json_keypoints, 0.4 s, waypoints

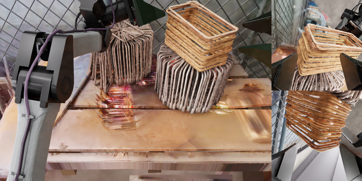R 414 -279 288, 45 76 -47, -89 34 -31, 86. L 536 -48 311, 19 -95 25, -95 -12 29, 85. Camera -84 0 559, 73 3 -68, 2 -100 -2
{"right": {"points": [359.7, -370.4, 344.1, 461.0, -297.1, 304.4, 366.8, -261.4, 271.4]}, "left": {"points": [512.3, 65.9, 281.0, 485.4, -54.0, 326.6, 585.6, -41.7, 296.3]}}

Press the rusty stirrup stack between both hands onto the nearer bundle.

{"right": {"points": [364.4, -377.7, 339.2, 466.5, -304.0, 302.0, 372.0, -267.0, 269.0]}, "left": {"points": [512.2, 67.6, 281.8, 484.2, -52.5, 327.1, 585.7, -40.3, 296.4]}}
